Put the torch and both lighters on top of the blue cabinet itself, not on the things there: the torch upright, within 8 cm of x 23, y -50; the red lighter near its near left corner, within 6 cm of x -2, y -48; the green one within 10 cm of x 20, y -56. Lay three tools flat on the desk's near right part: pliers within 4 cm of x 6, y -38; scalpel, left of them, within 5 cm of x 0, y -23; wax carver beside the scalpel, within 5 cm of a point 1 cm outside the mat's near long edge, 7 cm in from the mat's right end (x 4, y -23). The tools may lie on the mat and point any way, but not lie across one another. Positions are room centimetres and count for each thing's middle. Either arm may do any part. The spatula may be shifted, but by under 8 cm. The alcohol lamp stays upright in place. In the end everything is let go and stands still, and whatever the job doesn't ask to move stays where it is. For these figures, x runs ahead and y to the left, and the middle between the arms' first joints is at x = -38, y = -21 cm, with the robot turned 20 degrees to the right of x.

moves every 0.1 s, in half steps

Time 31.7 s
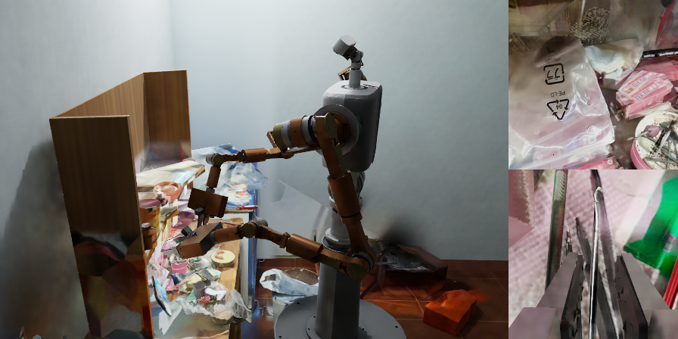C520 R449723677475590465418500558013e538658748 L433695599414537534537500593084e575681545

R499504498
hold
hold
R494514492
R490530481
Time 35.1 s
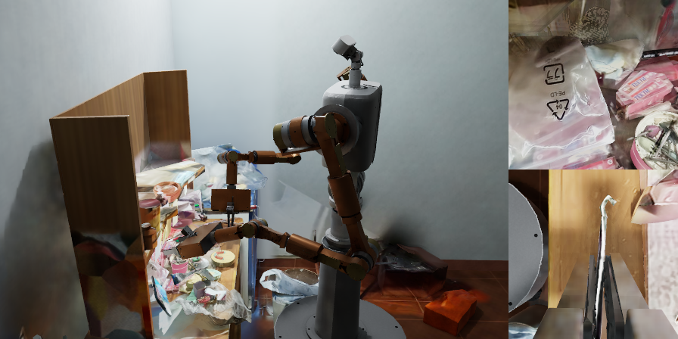C520 R479721675498590457400500503003e546667757 L433695599414537534537500593084e575681545

R494538474497480499498
R493542483500486500498
R495534489500492500498
R498526496
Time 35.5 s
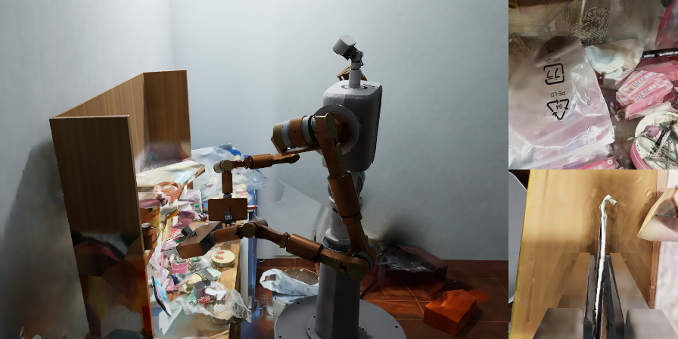C520 R477729672502590457400500495003e544665752 L433695599414537534537500593084e575681545

R500516500
R502510499e496498506
R500506500500500500514
R501502502500500500512
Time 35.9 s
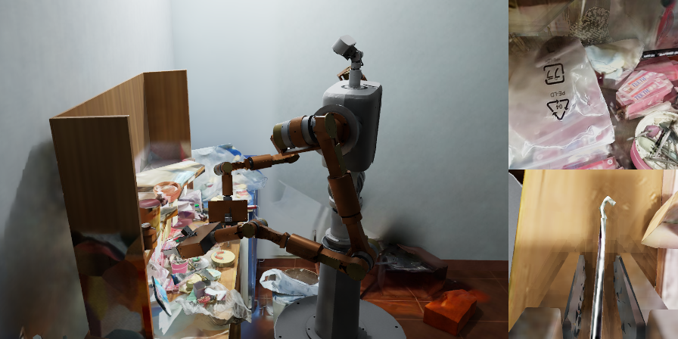C520 R477730671502590457400499494014e544665752 L433695599414537534537500593084e575681545

hold
hold
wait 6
R500482500
R498466501
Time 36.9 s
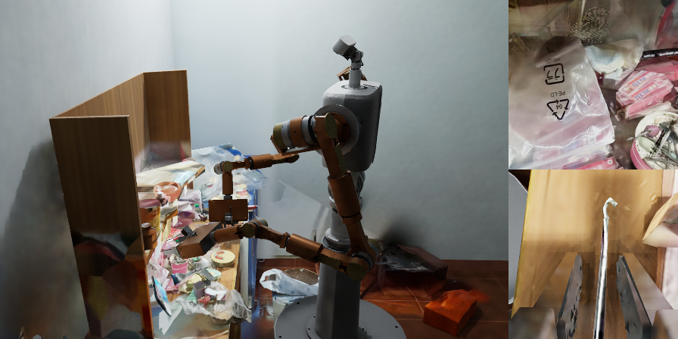C520 R478728671502590457400500494015e543665753 L433695599414537534537500593084e575681545

R489466515506512498500
R481470527512522497500
R474476541518530497500
R469480550524538494500
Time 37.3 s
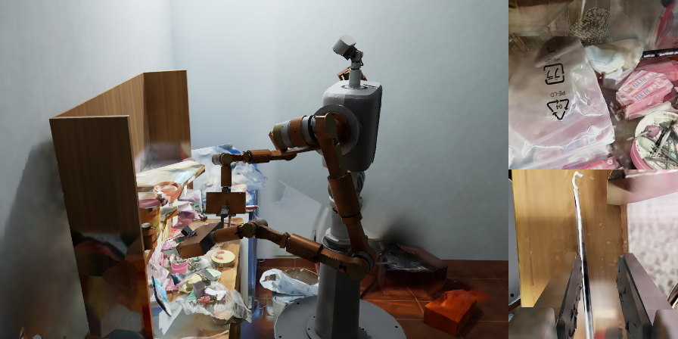C520 R473723679498594467401503515015e540662755 L433695599414537534537500593084e575681545

R466480553524540494508
R465478552522540495508
R471482545520534496500
R475484539518530497500
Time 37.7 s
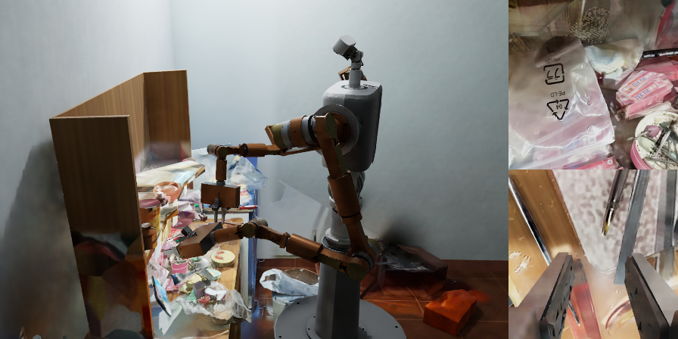C520 R467719690495599484410502543022e536657754 L433695599414537534537500593084e575681545

R480498526514522496500
R485512515510514498500
R492522506504508498500
R497528499
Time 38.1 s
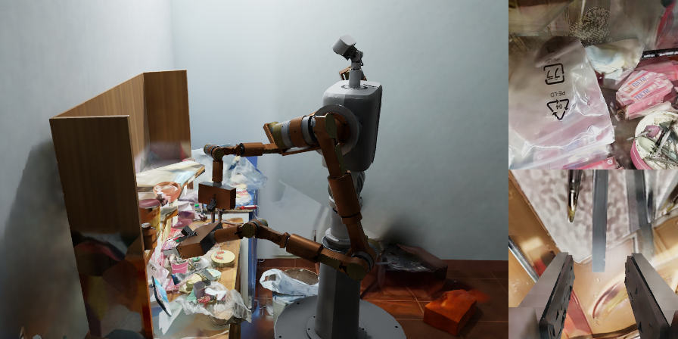C520 R464721693495599490415501552022e534654751 L433695599414537534537500593084e575681545

R499518498e511510489
Re507506491
hold
hold
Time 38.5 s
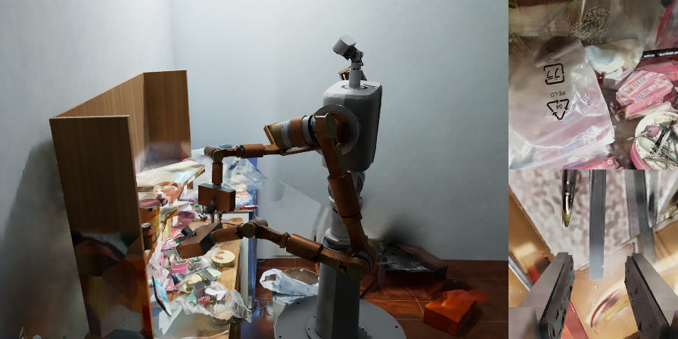C520 R463723692495599490415500552022e535655749 L433695599414537534537500593084e575681545

hold
R501518497
R503536497
R503534497
R501528497
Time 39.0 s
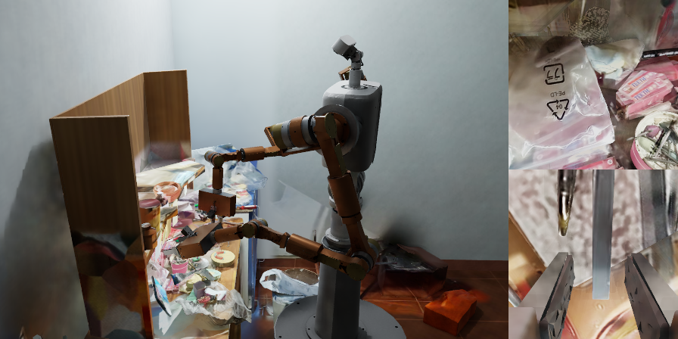C520 R464729692495599490415501553022e536655748 L433695599414537534537500593084e575681545

R500520500
R500512500
R500504500500498500484
R500500500501498502484
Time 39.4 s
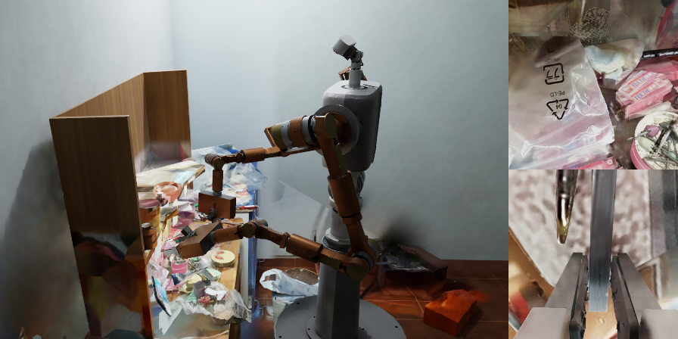C520 R464730691495599490414501552009e536656747 L433695599414537534537500593084e575681545

hold
hold
hold
hold
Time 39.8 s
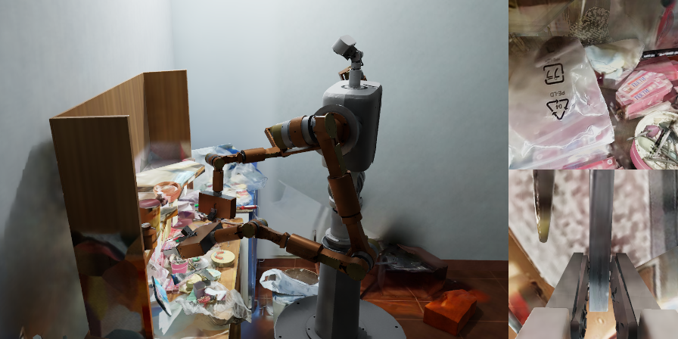C520 R463730691494599490414500551009e536656748 L433695599414537534537500593084e575681545

R502486504
R502472506
R502472506
R502476504
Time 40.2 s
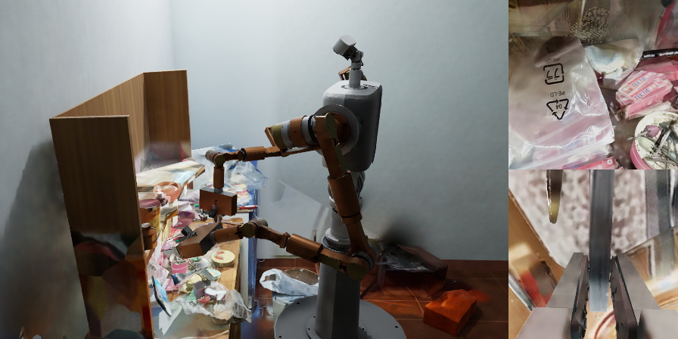C520 R465727693495599491414500551008e536656749 L433695599414537534537500593084e575681545

R501488502
hold
hold
hold
R511492511498496501500
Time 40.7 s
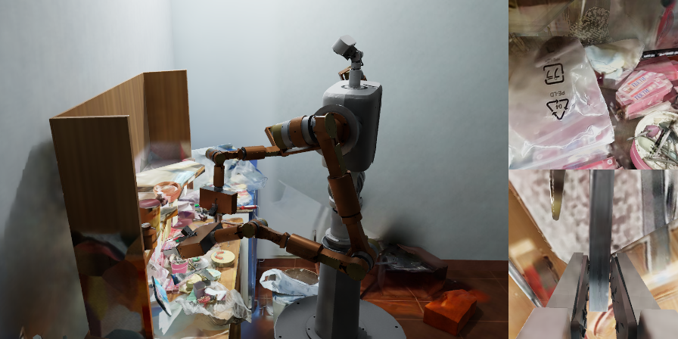C520 R465725693494599490414500550008e537657751 L433695599414537534537500593084e575681545

R525484522498490501500
R540478522496482502500
R549474518496474502500
R556480498496464502500
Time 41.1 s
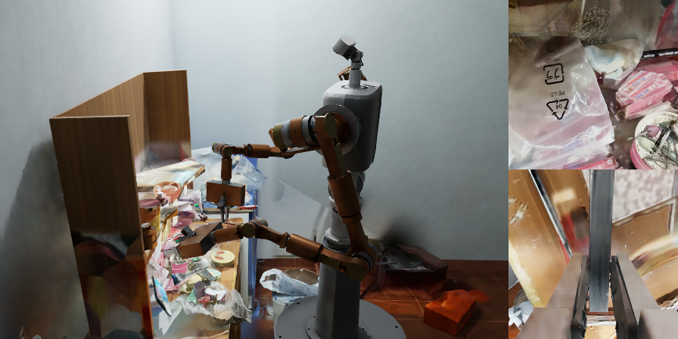C520 R474720697495599487407500536008e540662759 L433695599414537534537500593084e575681545

R560486477498458501500
R548508469502462499500
R532528469506466498500
R522538475506476498500
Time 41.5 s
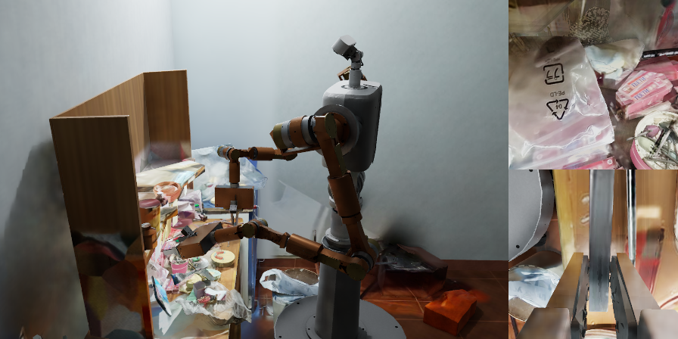C520 R483723691499599488400501509008e542664758 L433695599414537534537500593084e575681545

R515546483504484498500
R505538491502492499500
R501526497
R500516500
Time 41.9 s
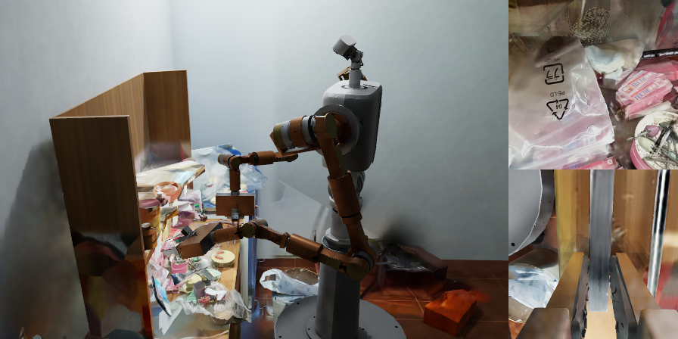C520 R484729689500599489400501504008e543665756 L433695599414537534537500593084e575681545

R500512500
R500506500500500500508
R500500500500500500508
hold
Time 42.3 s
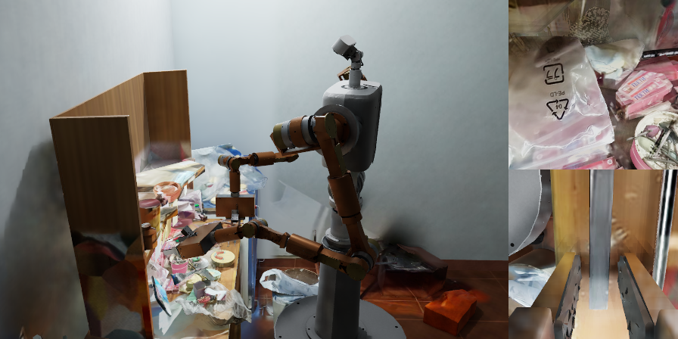C520 R484731689500599489400501504016e543665756 L433695599414537534537500593084e575681545

hold
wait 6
R502480504
R504460505498500501500
R518450527488506503514
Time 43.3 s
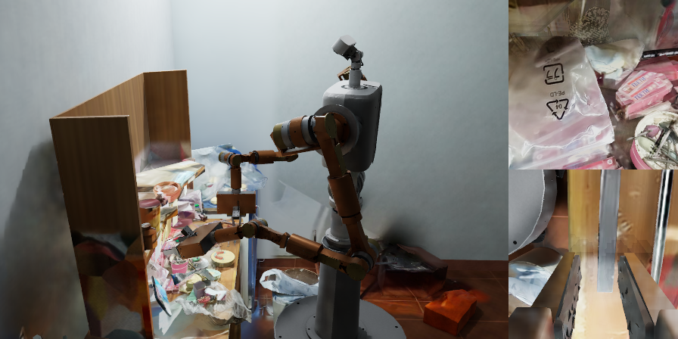C520 R485725690500599487400500503022e544666759 L433695599414537534537500593084e575681545

R530448555480514504514
R537454573477518503518
R544454577476518504516
R537462567477516503516
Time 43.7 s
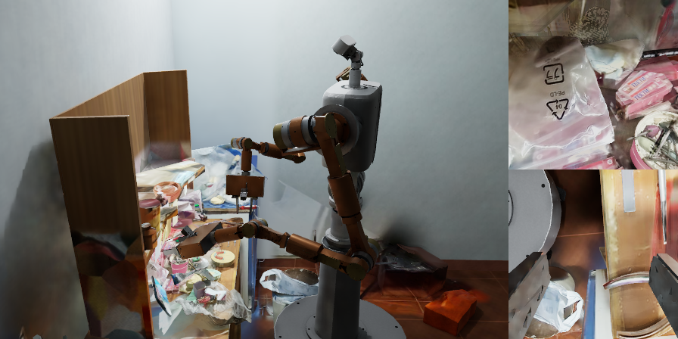C520 R493714704494595470401499516051e555674777 L433695599414537534537500593084e575681545

R529470553483512501513
R519482535489508500500
R511488521494506500500
R505496511
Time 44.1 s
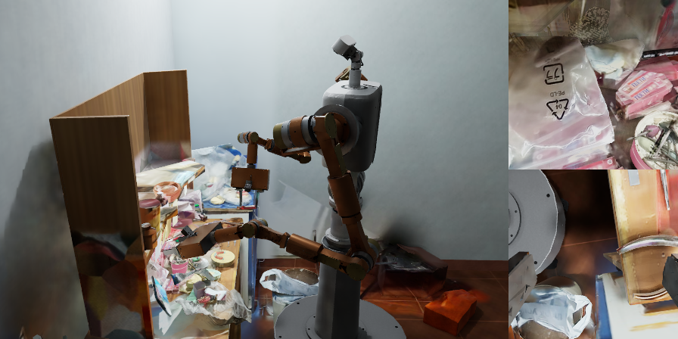C520 R497710710492593464402500521058e563677785 L433695599414537534537500593084e575681545

hold
hold
hold
hold
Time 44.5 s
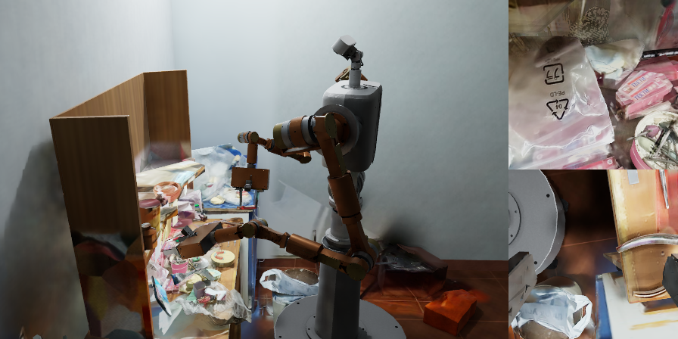C520 R497710711492593464402500522058e563677785 L433695599414537534537500593084e575681545

hold
hold
hold
hold
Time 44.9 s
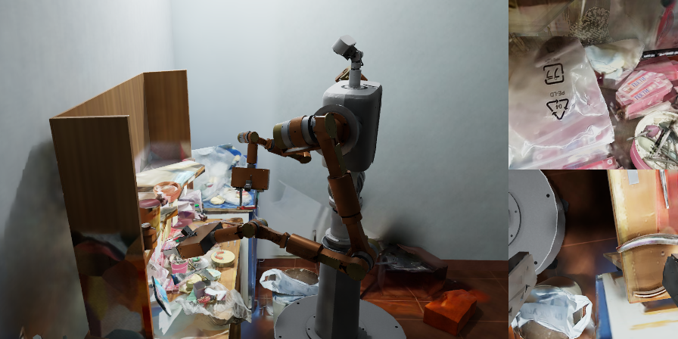C520 R497710711492593464402500522058e563677785 L433695599414537534537500593084e575681545

hold
hold
hold
hold
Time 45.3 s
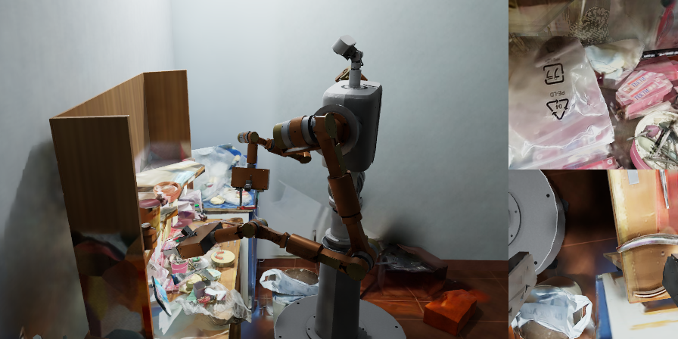C520 R497710711492593464402500522058e563677785 L433695599414537534537500593084e575681545

done
